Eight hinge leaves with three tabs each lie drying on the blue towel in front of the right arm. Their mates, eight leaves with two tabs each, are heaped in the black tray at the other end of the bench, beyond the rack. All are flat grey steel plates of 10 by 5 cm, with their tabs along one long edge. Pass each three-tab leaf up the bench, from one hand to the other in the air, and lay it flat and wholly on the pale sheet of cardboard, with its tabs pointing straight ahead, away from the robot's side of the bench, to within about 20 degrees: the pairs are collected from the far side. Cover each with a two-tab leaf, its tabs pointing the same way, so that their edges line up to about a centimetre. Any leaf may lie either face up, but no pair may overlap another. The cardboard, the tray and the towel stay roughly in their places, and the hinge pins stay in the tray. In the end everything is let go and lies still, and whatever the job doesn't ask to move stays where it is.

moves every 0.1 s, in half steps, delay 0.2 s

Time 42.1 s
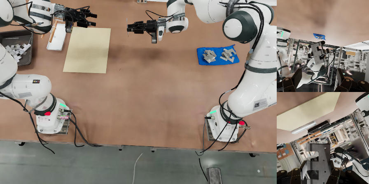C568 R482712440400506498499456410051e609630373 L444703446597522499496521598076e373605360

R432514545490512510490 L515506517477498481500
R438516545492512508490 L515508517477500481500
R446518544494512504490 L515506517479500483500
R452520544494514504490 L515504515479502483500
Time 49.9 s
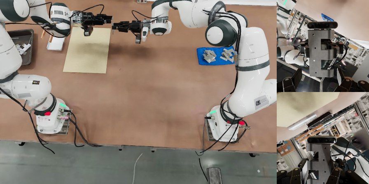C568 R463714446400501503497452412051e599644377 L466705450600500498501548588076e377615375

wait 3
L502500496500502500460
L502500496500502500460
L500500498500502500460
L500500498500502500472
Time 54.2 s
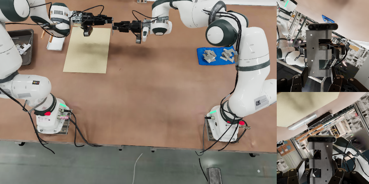C568 R466714448400501504496452412062e601643377 L462708449600505495502546589051e377613373

R575498473509494486500 L439518479516496547490
R582498460513492479500 L453524468516496549490
R588500454517490475500 L460530462516496549490
R592504452519490473500 L468534457514498549490
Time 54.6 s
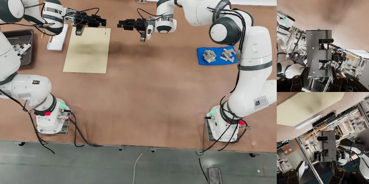C568 R474714451400505506492453412062e604639377 L454711446597525495495539592051e376609367

R594508450519490473500 L472538455514500549490
R594512448519490473500 L474538455514500549490
R594514448519488473500 L476538457514500547490
R594516448517488473500 L478538455514502547490
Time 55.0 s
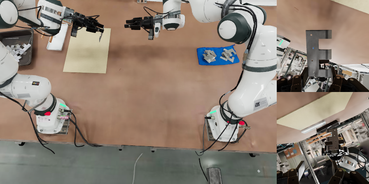C568 R488715450402518506487462408062e609629372 L450719439585552495489527596051e378603356

R594514448517488473500 L480538455512502548490
R592514448517486473500 L480538455512504548490
R592514448517486473500 L482538457512504548490
R592514448517486473500 L482538459512504548490
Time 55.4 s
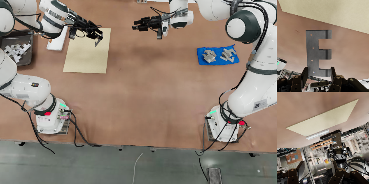C568 R500716448405530505485470406062e613622367 L447727431569572496488517598051e380601349

R592516448517486473500 L482538459512504548490
R592516448517486473500 L482540461512506548490
R590516448515484475500 L484540461512506546490
R590516448515484475500 L484542465510506546490
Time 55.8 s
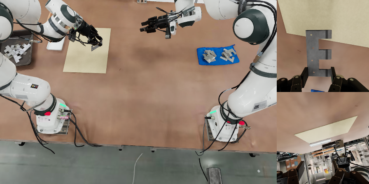C568 R511718447409540505484477404062e616616363 L445734425550586496491510599051e382600345

R590516448515484475500 L486544467510506546490
R592518450515484475500 L487548471508506544490
R590516448515482473500 L491552476508506544490
R590516448513482473500 L495560482506508542490
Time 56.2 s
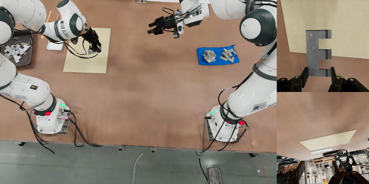C568 R525721444415552505486486402062e619611357 L441742418522597498498502600051e384600344

R590514448513482475500 L501568488504508542490
R590514450511482475500 L510580494501504528490
R590516450511482475500 L514588501499498514490
R586516450509482476500 L515588511498496504490
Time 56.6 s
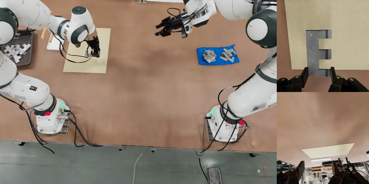C568 R536722443420560505489493401062e621608353 L438749414501600501504499600051e386601347

R582514450509482476500 L513584519498494500490
R578514450507484478500 L513572521498494498490
R570512453507484480500 L517556521498494498490
R552510456503488486500 L517538521500494498490
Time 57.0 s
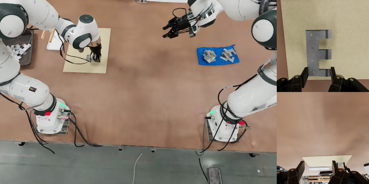C568 R548724441427569504493500400062e624606350 L438760412499600500505500600051e390604355

R546508456501488486500 L517528521500494498490
R540508458501488488500 L517522519502492498490
R538508460501488488500 L515520519502492498490
R532508463500488490500 L515518517502492498490
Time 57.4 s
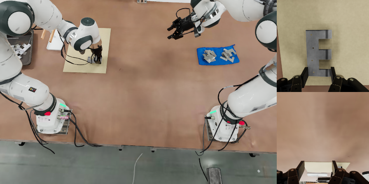C568 R555725440432573505496503400062e625604347 L438764413499600500505500600051e391607359

R530506463500490490500 L513518517500494498490
R530506463500490490500 L513518517500494498490
R530506463500490490500 L513518517500494498490
R530506461500490490500 L513518517500494498490
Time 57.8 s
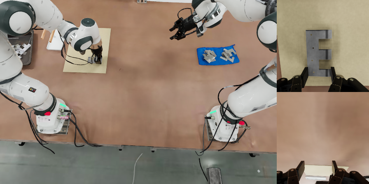C568 R558726439434575504498504400062e626604346 L439764413499600500505500600051e392607360

R526506461500490492500 L513518519500494498490
R520504463498492494500 L513516519500494498490
R516504463498492494500 L513516519502494498490
R512504465498492496500 L513514519502494498490
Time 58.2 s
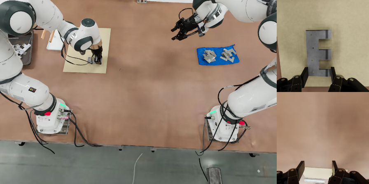C568 R560726439436577504499505400062e626603345 L439765413499600500505501600051e392607360

R512504465498492496500 L513514517502494498490
R510504465498492496500 L513514517500494498490
R511504467498492496500 L513514515500494498490
R511502467498492496500 L511514516500492498490
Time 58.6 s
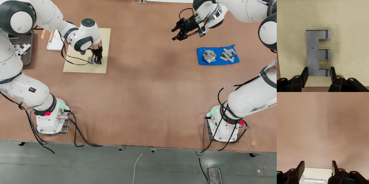C568 R560726439436577504499505400062e626603345 L439765413499600500505500600051e392608361

R511502467498492496500 L511514516500492498490
R511502467498492496500 L511514516500492498490
R511502467498492496500 L511514516500494498490
R511504467498492496500 L513514515500494498490
R509502470496494498500 L511514516
R505498476 L511512514
R503498482 L511510514
R501498484 L511508512
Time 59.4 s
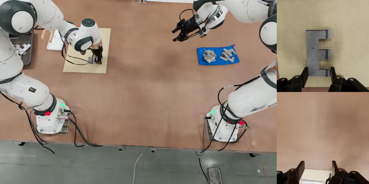C568 R562727436437578503501505400062e626602344 L439766414499600500505500600051e392608361

R499498484 L511508512
R499498484 L511508512
R499498484 L509508512
R499498488 L509508512
R500498492 L508508510
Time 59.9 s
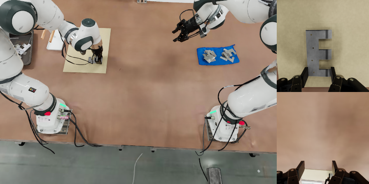C568 R562727435437578502502505400062e627602343 L439766414499600500505500600051e392608361

R500498496 L510508510
L510508510
L508508510
L509508512
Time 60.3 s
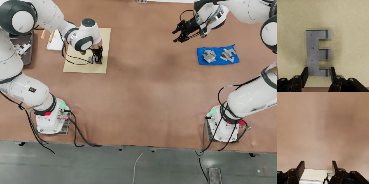C568 R562727434437578501503504400062e627602343 L439766414499600500505500600051e392608361

L509508512
L509508512500494498514
L509508512500494498512
L508508510500494498512
L510508510500496498507
L510508510
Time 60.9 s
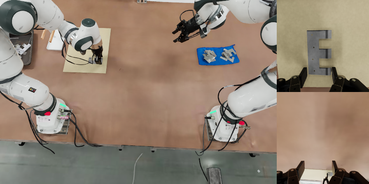C568 R562727434437578501503504400062e627602343 L439766414499600500504500600064e392608362

L508508510
L508508510
L508508510
L508508510
L508508510
L508508510
R518504497504498494500 L506488506
R536508494506496490500 L506466504
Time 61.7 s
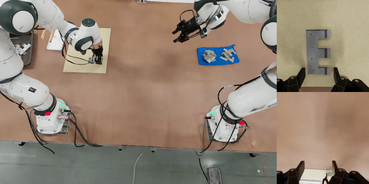C568 R562727434437578501503504400062e627602343 L439766415500600500504500600063e393608362

R562512491507492482500 L488442501500504500500
R582516488509490478500 L470420495498512500500
R592518488509490476500 L440410493498520502500
R595518486511490475500 L415408490498526500500
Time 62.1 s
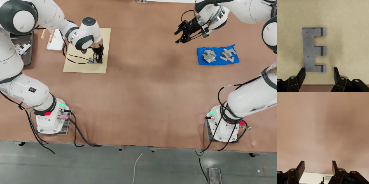C568 R568728433443582500508505400062e628601341 L440764417500600501505499600063e391607360

R582514488509490478500 L411422484498522500500
R581514486509490478500 L405434476498522500500
R584516488509488476500 L403442470498524500500
R578514491509490480500 L413448470498522500500
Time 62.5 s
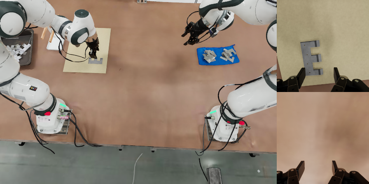C568 R582731431453588499515507401062e630600338 L430754420500600501517499598063e386603353

R582516488509490478500 L407448472498524500500
R586516488509488478500 L403448474498524500500
R578514491509488480500 L409452476498522500500
R580514490507488480500 L407452476500522500500
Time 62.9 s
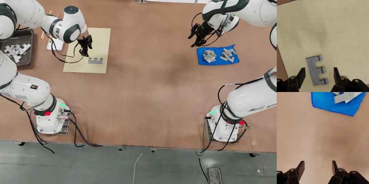C568 R596734428466594499524507403062e632599336 L417748420499600500531500595063e382600345

R582514490507486478500 L405452474500524498500
R576512491507488480500 L415456474498522498500
R574512491507488480500 L411454472498522498500
R574512491507488480500 L411452474498524498500
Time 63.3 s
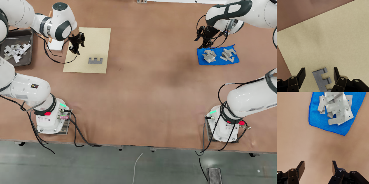C568 R608736426477597498532506405062e634598334 L404744421499600501542500591063e378598339

R566510493507488482500 L419456474498522496500
R564510493505490484500 L417456474500524496500
R562510495505490484500 L415456474500524496500
R554508496505490486500 L423458471500522496500
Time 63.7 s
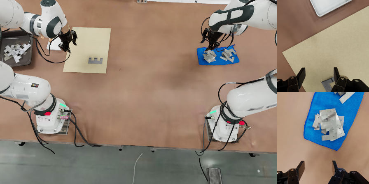C568 R618738424486599498537504407062e635598333 L393740421498600500551501586063e375597334

R550508498505490488500 L419458474500524498500
R548508498505490488500 L415456474500526498500
R542506498506492490500 L423460473500524498500
R538506498504492490500 L417460474500526500500
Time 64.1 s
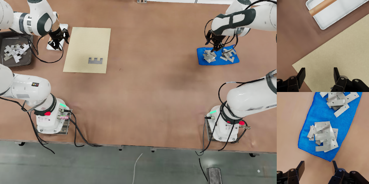C568 R627740423495600498543500410062e636598332 L379736421500600500562500579063e372597328

R534504498504494492500 L413460476500528500500
R528502501504494492500 L419464478500526502500
R518500503504496496500 L415464480500526502500
R508500506506498498500 L411462482498528502500
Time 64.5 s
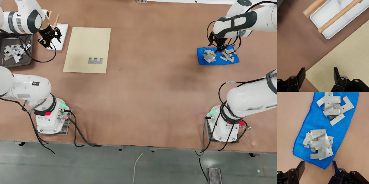C568 R632741422499600498545498411062e636598332 L368733421500600501569499572063e370596325

R502498506 L419464484498526500500
R502498506 L413464488498528500500
R500498504 L411466488500528500500
R500498506 L419468488498526502500
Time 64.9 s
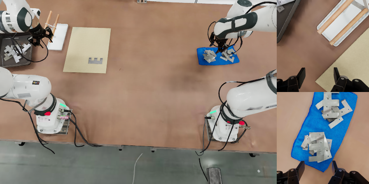C568 R633741422501600498545498411062e636598332 L354730421500600501578499562063e368597323

R500498506 L415472488498528502500
R500498506 L413474490498530502500
R500498506 L419478490498526500500
R500498506 L414486492498526500500
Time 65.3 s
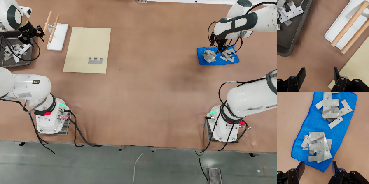C568 R633741422501600498545498411062e636598332 L343728421500600501585499553063e367597323

R500498504 L410492492496528500500
L416498494494526502500
L412504496494528502500
L408508498494528502500
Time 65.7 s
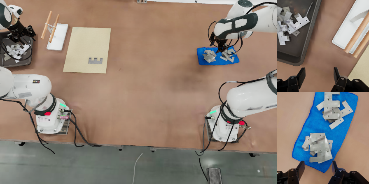C568 R633741422501600500545500411062e636598332 L331726421501600503590498543063e365597324

L416508500494526502500
L412512502494526500500
L410516504496528500500
L420516506496526498500
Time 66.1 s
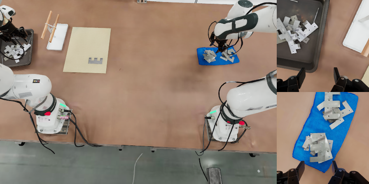C568 R633740422501600500546500411062e636598331 L318727421499600501595500531063e363597329

L420520508498526496500
L418524510500526496500
L434522511500520496500
L434524511500520496500
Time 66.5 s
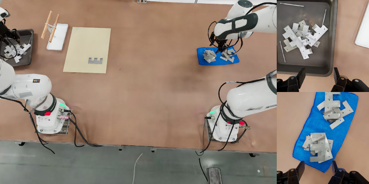C568 R633740422501600500546500411062e636598331 L304730420498600500599502517063e361598337

L439524513502520496500
L448520512502516496500
L452518510502514496500
L458516508502512496500
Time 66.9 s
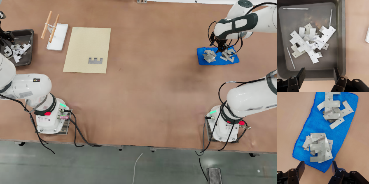C568 R633740422501600500546500411062e636598331 L295732421498600499600502508063e360600344

L464514510504512494500
L470512507504510494500
L474510507504508496500
L478508507504508496500
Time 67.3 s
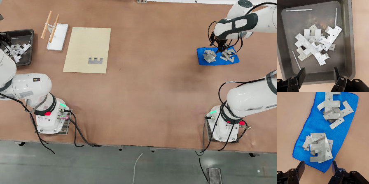C568 R633740422501600500546500411062e636598331 L289735421498600499600502502063e359602349

L482508509504508496500
L482508509504506494500
L482508509504506494500
L488506509504504494500
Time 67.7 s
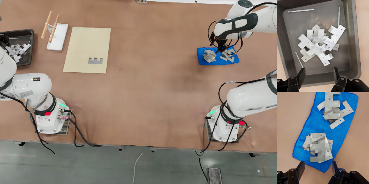C568 R633740422501600500546500411062e636598331 L286735421498600498600502499063e358603351

L494504506504504494500
L502502506504502494500
L504500506504502494500
L506500506504502494500
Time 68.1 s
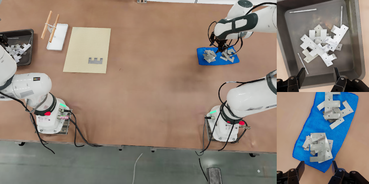C568 R633740422501600500546500411062e636598331 L284736421497600498600503498063e357603353

L506500506504502494500
L506500506504500494500
L506500506504500494500
L506500506504500494500
L506500506504500494500
L506500506504500494500
L504500506504502496500
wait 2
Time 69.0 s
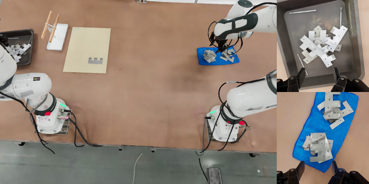C568 R633740422501600500546500411062e636598331 L285736422499600500600501498063e357604353

hold
hold
hold
hold
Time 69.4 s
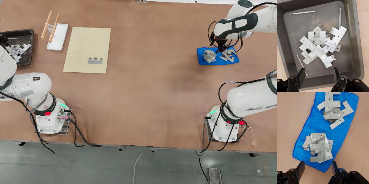C568 R633740422501600500546500411062e636598331 L285736422499600500600501497063e357604353

hold
R496512500498500504500 L486508507502484498500
R490524500498500508500 L473516513506468496500
R486538499499500512500 L459524520506456494500
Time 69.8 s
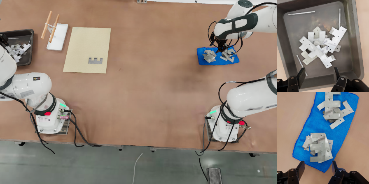C568 R633741422500600500546500411062e636598332 L285736423500600502600500501063e356604354

R482550501499500514500 L451532522506450496500
R484558501501500514500 L449536526506448496500
R484562501501500516500 L449536528506446494500
R486562501501502514500 L453540528506446494500
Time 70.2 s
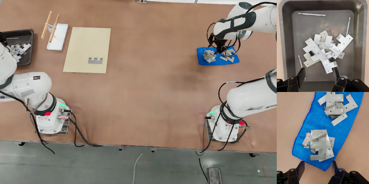C568 R630746422493600500547503412062e636599336 L279740426504600507597494524063e354607359

R488558501501502512500 L453542528506444494500
R488552503500502508500 L461546526506444494500
R488546505 L467550523506444492500
R488538507 L475556521504450494500
